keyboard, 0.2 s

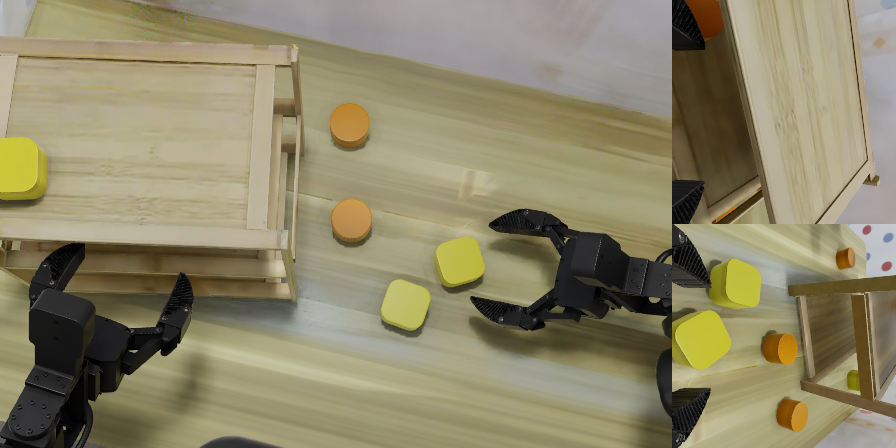R 181 1137 163, -79 57 22, 26 0 96, 87. L -214 996 150, 23 57 79, 95 2 -30, 105. Camera 1207, 0 98 18, 100 0 0

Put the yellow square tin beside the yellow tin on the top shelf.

R> a2 f4 w1 q4 l1
